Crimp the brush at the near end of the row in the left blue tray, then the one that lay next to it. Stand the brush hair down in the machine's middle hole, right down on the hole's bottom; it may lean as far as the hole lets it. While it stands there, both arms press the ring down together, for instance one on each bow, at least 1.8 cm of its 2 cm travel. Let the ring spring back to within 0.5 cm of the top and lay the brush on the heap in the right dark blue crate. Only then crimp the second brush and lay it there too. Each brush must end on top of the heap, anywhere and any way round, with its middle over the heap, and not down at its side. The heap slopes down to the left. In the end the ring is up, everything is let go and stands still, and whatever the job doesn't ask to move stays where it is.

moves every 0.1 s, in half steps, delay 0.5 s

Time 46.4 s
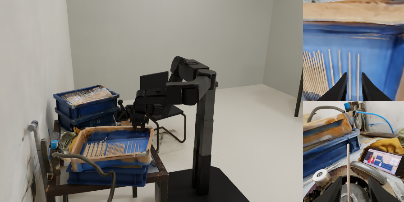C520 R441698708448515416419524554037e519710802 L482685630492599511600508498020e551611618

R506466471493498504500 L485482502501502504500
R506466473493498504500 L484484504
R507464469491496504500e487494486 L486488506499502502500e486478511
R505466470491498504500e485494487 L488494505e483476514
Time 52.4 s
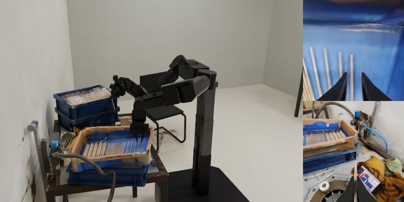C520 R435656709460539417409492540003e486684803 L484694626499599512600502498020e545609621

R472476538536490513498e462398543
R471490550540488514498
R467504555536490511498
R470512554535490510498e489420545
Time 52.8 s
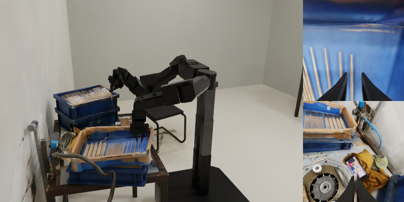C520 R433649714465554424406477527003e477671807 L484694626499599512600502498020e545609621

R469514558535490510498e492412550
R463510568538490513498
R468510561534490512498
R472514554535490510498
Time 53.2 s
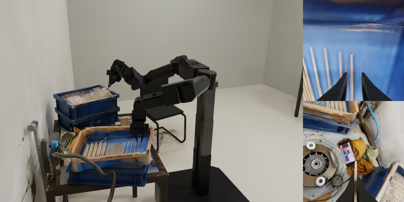C520 R430644722466569436407463509003e471653814 L484694626499599512600502498020e545609621

R471514556535490510498e502422521
R469506558532490511498e504414522
R464514573538490513498
R466530567535490510498
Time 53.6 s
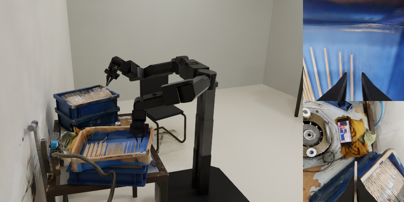C520 R425646733465580451411455490003e469638821 L484694626499599512600502498020e545609621

R476528541521498506498
R481534538515498504498e506476514 L498504499
R478548546519494508498e508482517 L496508499
R475552564526494510498 L498512499
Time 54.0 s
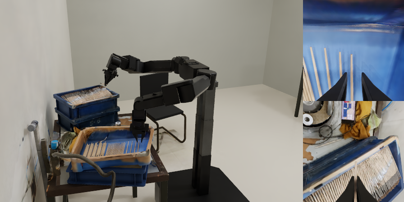C520 R421648744462587468418453469003e469625825 L484694626499599512600502498020e545609621

R486532535513496504498 L501512498
R491542524510496501498 L503518497
R487550530513496504498 L503522497
R488556534514496502498 L506526495
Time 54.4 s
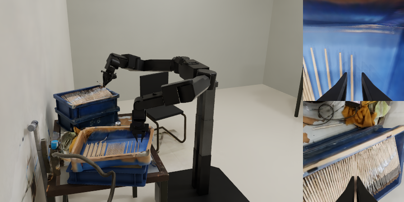C520 R416656755459589481423455455003e470622827 L483694627498599513600502498020e545609621

R489546530512496501498e504506509 L507526496
R493526517e504490507 L507522496
R492520519507500504498 L507522496
R493516510505498504498 L507522496
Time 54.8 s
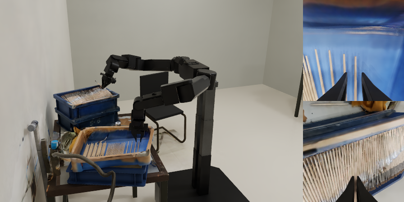C520 R413661761455589488426456449003e471622829 L482695627497599513600503498020e544609621

R499520504 L509524496
R499522504504498501498 L509522496
R501526504e501494502 L510522495
R501524502504498501498e501488502 L510520495
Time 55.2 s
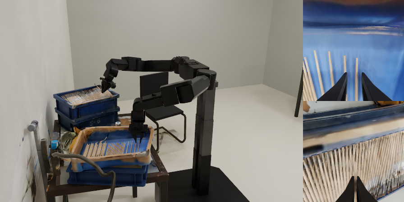C520 R411669767456589493427459445003e471624830 L482696627497599513600503498020e544610621

R499520510509498505498 L509520496
R499504504 L509520496
R501502498 L509520498
R501506498 L509518496
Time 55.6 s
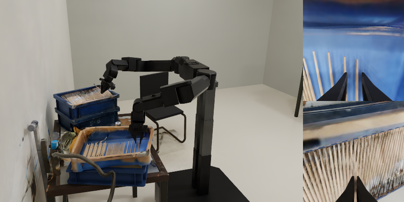C520 R410672768455589493428459444003e472625831 L482697627497599513600503498020e543610621

R500506500e500490500 L509518496
R500504500e500490500 L509518496
L509518496
R499496498 L509516496
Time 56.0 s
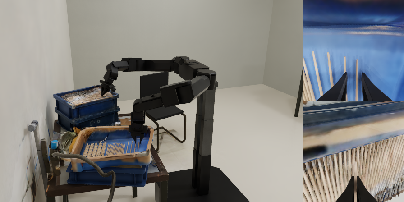C520 R410675769454589495429460443003e472624831 L482697627497599513600503498020e543610621

R499496496 L509514498
R499496496 L509514498
R499496498 L509514498
L509514498
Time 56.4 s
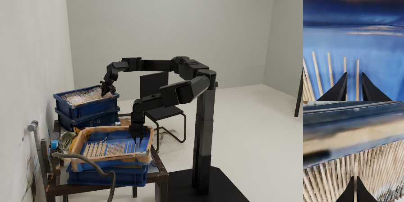C520 R411676769454589496428461442003e472623831 L482698627497599513600503498020e543611622

L509514498
L508514500
L509514498
L509512498
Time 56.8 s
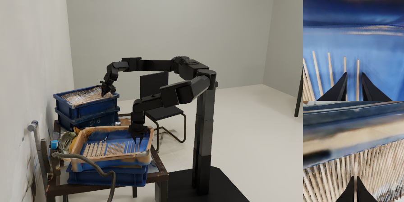C520 R411676769454589496429460442003e472623831 L481698627497599513600503498020e543611622

L508512500
L509514498
L511502499
L511492499
L511492499
L509492498
L506498500
L506504502
L506502502
L508508500
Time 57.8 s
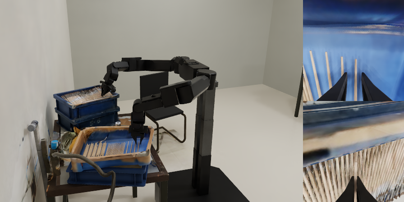C520 R410676769454589496429460442003e472623831 L482698627498599512600502498020e543611622

L508512500
L508512500
L508512500
L510510501
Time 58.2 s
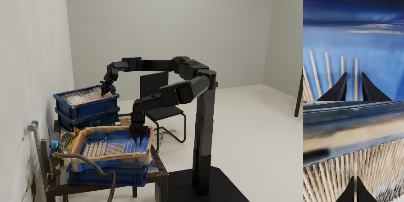C520 R410676769454589496429460442003e472623831 L482698627498599511600502498020e543611622

L510512501
L510510501
L510512501
L510510501
L510510501
L510512501
L511512499
L510510501
L510512501
L511512499
R500500500501500498516 L510510501501500498480
R500500500501500498516 L510510501501500498480
R499500502498500499512 L508510500501500498492
R500500500 L508510500
L508510500
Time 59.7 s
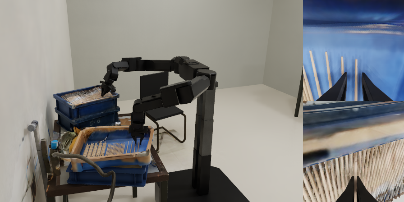C520 R410676769454588496429460442003e472623831 L482698627498599512600503498021e543611621

L508510500
L510510501
L508494500
L508480500500500500498
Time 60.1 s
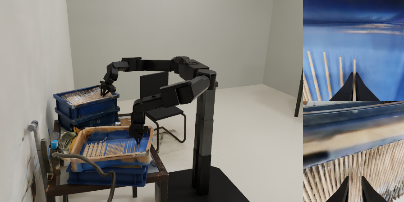C520 R411676768454589495429460442017e472623831 L482698627498599512600502498003e544611621

L506450500504500507498
L504430501507500512498
L498426493504498516498
Re501486498 L491432502505498518498
Re501484498 L495444503507500521498
R501498504 L496448499507500521498
L499452498506500516498e540476493
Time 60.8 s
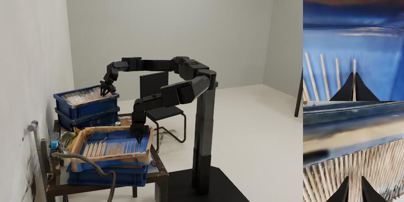C520 R411676769454589495429460442017e472622831 L484696627498599513600502497003e545610621

L496456499502500515498e530476496
L499466496499500510498
L507476498502500507498
L506476495502500507498
